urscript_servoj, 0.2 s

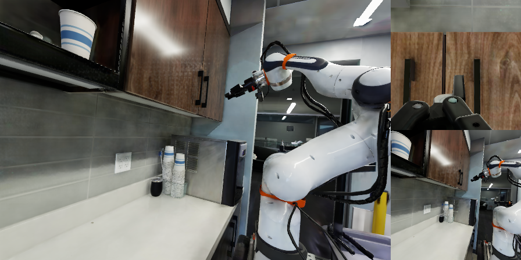R joints 1 -57 -43 -118 2 125 -44, 391 283 711, 3 88 -47, -100 4 0, 50. Camera -565 51 492, 92 40 1, 40 -91 9
servoj([0.0204, -0.9888, -0.7545, -2.0541, 0.0324, 2.1759, -0.7605])
rq_move(110)

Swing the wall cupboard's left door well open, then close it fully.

servoj([0.0750, -0.9929, -0.7800, -2.0083, 0.0521, 2.1867, -0.7886])
rq_move(112)
